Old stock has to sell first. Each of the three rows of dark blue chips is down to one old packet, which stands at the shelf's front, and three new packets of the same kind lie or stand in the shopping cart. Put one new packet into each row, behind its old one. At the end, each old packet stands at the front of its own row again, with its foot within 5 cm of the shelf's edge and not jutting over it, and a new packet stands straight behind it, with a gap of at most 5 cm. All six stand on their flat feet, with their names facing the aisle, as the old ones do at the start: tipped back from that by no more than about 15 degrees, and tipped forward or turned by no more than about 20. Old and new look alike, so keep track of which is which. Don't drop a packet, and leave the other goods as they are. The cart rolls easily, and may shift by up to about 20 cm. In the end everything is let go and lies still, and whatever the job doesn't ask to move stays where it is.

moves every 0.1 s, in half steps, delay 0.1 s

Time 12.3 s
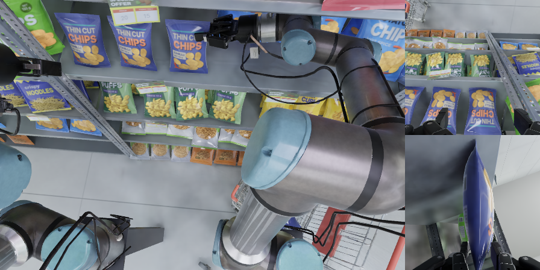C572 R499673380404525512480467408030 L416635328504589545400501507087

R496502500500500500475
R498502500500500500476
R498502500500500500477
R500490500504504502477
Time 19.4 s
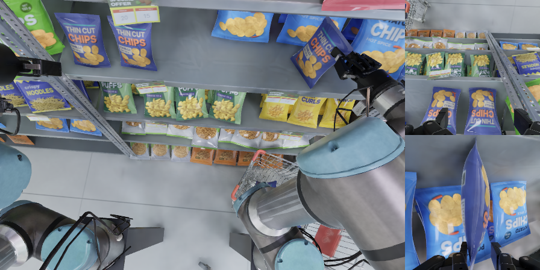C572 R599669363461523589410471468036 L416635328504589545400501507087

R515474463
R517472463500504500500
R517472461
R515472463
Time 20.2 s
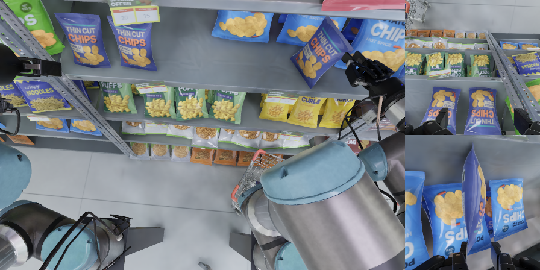C572 R603664355463523590409471470036 L416635328504589545400501507087

R502496498
R502496500
hold
hold
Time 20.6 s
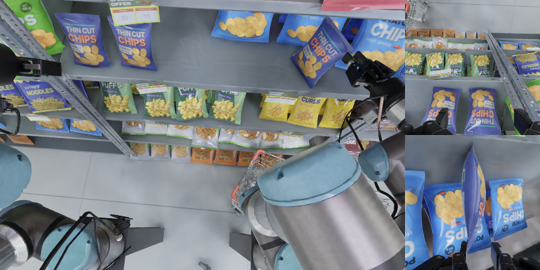C572 R603664355463523590409471470036 L416635328504589545400501507087

hold
hold
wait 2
R506514494498504506500
R521550478487510521500
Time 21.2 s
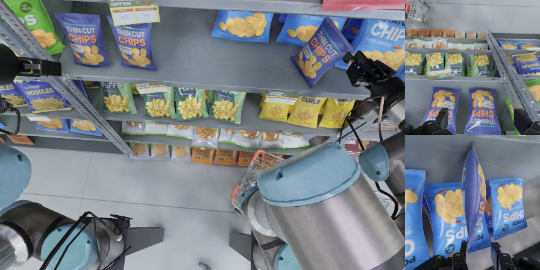C572 R603663355463523590409471470036 L416635328504589545400501507087

R535600453475518542500
R543652425463526567500
R537688399454532587500
R520702382451534602500
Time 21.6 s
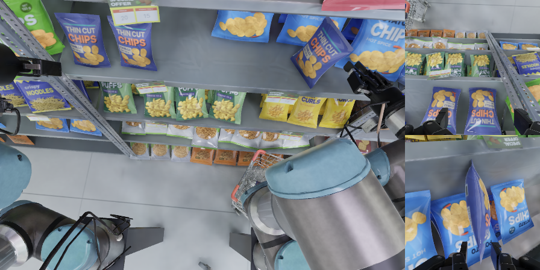C572 R607673350465525590413456479036 L416635328504589545400501507087

R495692378453534606500
R476662389461530599500
R468620412471522578500
R472576442482514553500
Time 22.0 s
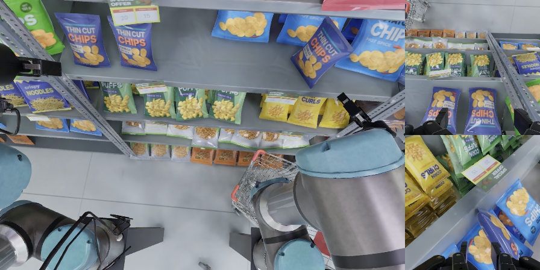C572 R609696337467529590438422502036 L416635328504589545400501507087

R479544465490508533500
R487522483495504518500
R493512490497502508500
R496506496
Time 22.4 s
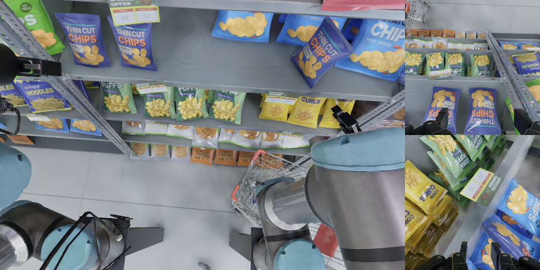C572 R606703331466528590452413509036 L416635328504589545400501507087

R496504498
R498502498
hold
hold
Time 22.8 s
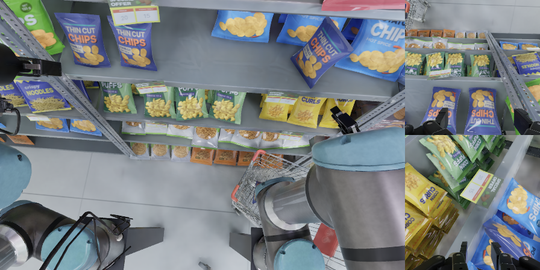C572 R606703331466528590454412510036 L416635328504589545400501507087

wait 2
R502504500
R506516500498498498500
R514534497496496496500
R524558494491492493500
R535584489487488489500
R543614485485486487500
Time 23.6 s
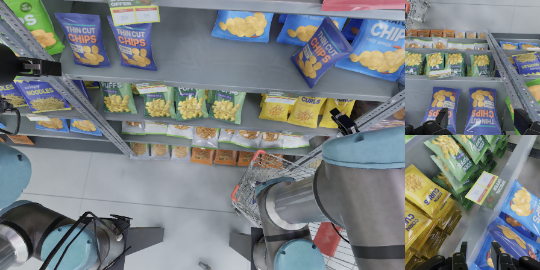C572 R607707330465530589452413511036 L416635328504589545400501507087

R551642478481482483500
R554672472477480482500
R556700466474478478500
R553726458470476476500
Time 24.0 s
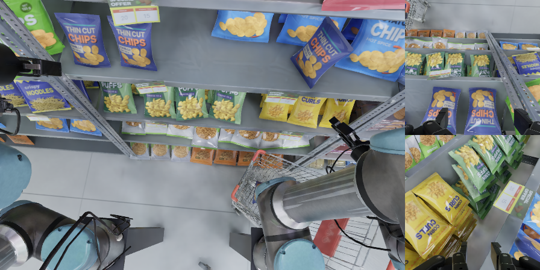C572 R613723328461539583446417514036 L416635328504589545400501507087

R548750448468474474500
R533698460477480482500
R527714452474478480500
R518730445473478480500
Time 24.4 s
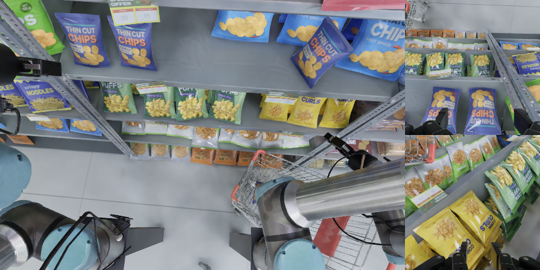C572 R619749322458553574437425518036 L416635328504589545400501507087

R509762431468476476500
R502712444475480482500
R491726436473480480500
R479736427473478480500
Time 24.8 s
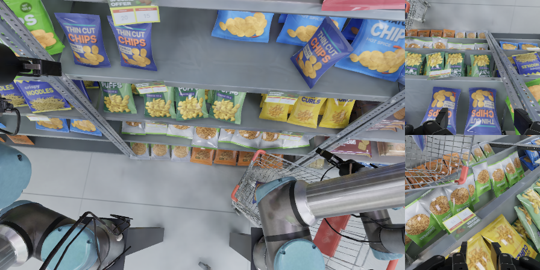C572 R620777315457564563429433520036 L416635328504589545400501507087

R464758416468476478500
R467706430475482482500
R455710425475482482500
R440708420473482482500
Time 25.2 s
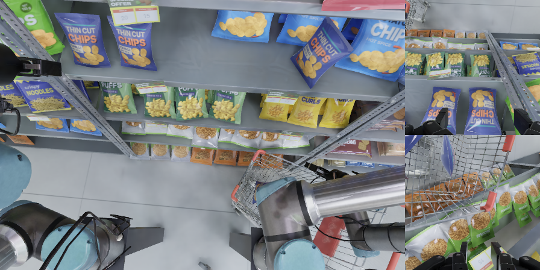C572 R618805306458575551422441521036 L416635328504589545400501507087

R427714411471480480500
R415714404471480480500
R407700404471480480500
R405678408473482482500
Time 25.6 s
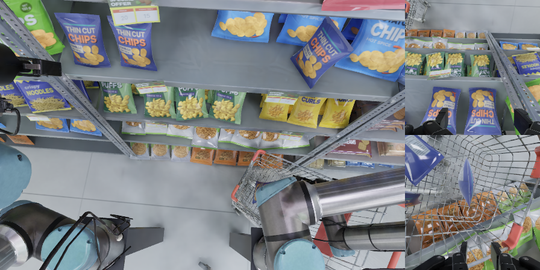C572 R610830296461583539416450521036 L416635328504589545400501507087

R408652416475484484500
R417624428479486487500
R430596441483490489500
R447568456487492493500
